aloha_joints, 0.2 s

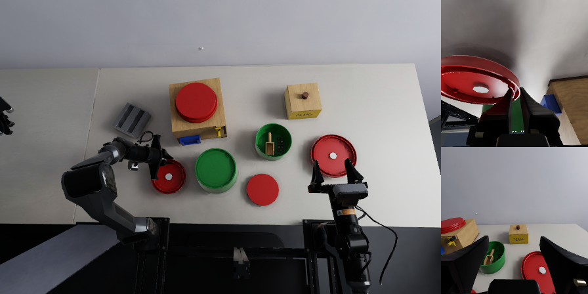R joints 3 8 -3 14 6 -9, 196 -284 248, 99 8 -11, 7 -99 -8, 87. L joints 15 105 -40 -43 42 -40, 259 252 47, 5 -47 -88, 100 1 5, 12. Camera -1 1 1031, 30 5 -95, 1 -100 -5
[0.268, 1.837, -0.701, -0.756, 0.737, -0.704, 0.12, 0.053, 0.145, -0.054, 0.236, 0.110, -0.150, 0.88]

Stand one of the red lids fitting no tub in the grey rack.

[0.284, 1.758, -0.731, -0.755, 0.746, -0.742, 0.00, 0.046, 0.283, -0.125, 0.233, 0.157, -0.154, 0.74]
